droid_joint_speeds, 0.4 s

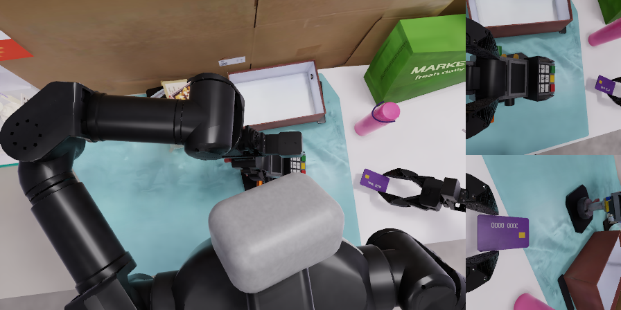R joints 57 -49 -25 -83 -24 -33 63, 161 -428 61, 36 68 -64, 88 -47 -1, 53. L joints -102 26 -91 -126 103 68 5, 252 -50 255, -7 -35 -94, -99 16 1, 54. Camera 139 44 1116, 16 -2 -99, -12 -99 0

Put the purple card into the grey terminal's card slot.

[-0.09, 0.00, 0.09, -0.16, -0.07, 0.02, 0.10, 0.87, 0.00, 0.00, 0.00, 0.00, 0.00, 0.00, 0.00, 0.86]
